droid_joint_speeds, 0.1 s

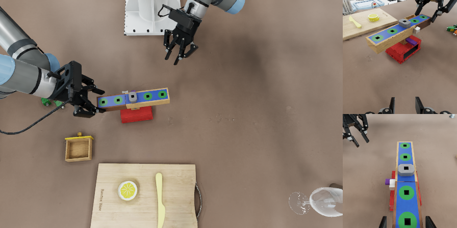R joints 46 -62 73 -19 139 -11, 497 -179 105, -7 64 -76, 99 11 0, 67. L joints -6 -110 -103 -133 -62 -41, 317 64 88, 54 -42 -73, -61 -79 0, 38. Camera 848 10 803, -39 5 -92, 5 100 4

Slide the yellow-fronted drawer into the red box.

[0.12, -0.05, 0.36, -0.33, 0.12, -0.03, 0.24, 0.00, 0.00, 0.00, 0.00, 0.00, 0.00, 0.57]
